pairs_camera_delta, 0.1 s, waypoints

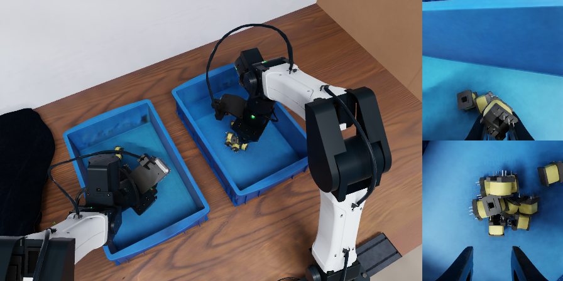R 86 -13 902, -14 47 87, 47 -74 47, 25. L -137 90 865, 42 -24 88, 68 72 -13, 14. Camera 834, 0 -53 -85

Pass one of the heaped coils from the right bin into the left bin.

R: position x=-8 y=-7 z=+4 rotation rx=-0.1 ry=+0.0 rz=+0.6 grip=+13 | L: position x=+0 y=+0 z=+0 rotation rx=-0.1 ry=+0.1 rz=-0.3 grip=+18
